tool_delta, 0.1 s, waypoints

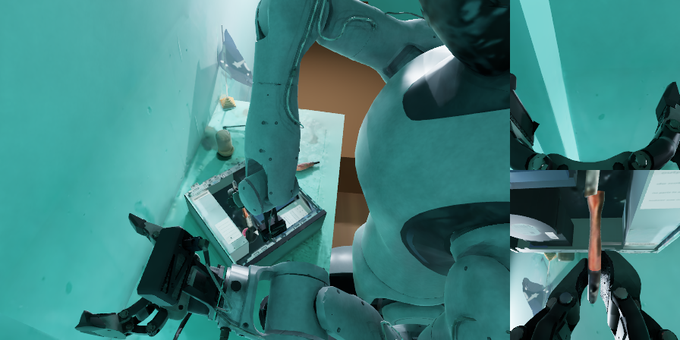R -40 714 468, -26 84 47, -85 3 -53, 11. L -185 378 148, -97 -17 16, 16 0 99, 121. Camera 857, 0 79 62, 100 0 0

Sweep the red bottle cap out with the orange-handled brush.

R479501511500500501489 L500500500500501500500
